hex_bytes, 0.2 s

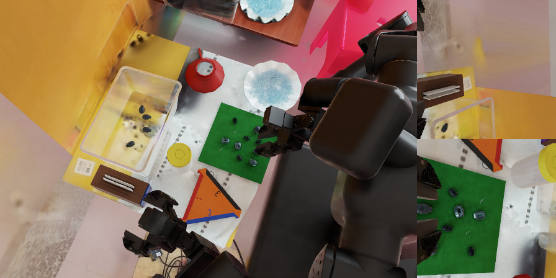R 154 1212 382, -53 84 10, 20 1 98, 25. L -191 1076 148, -71 59 38, 46 -1 89, 82. Camera 1317, 0 95 31, 100 0 0

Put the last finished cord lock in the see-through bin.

7428018387F78027FEAE2800800800800800800000
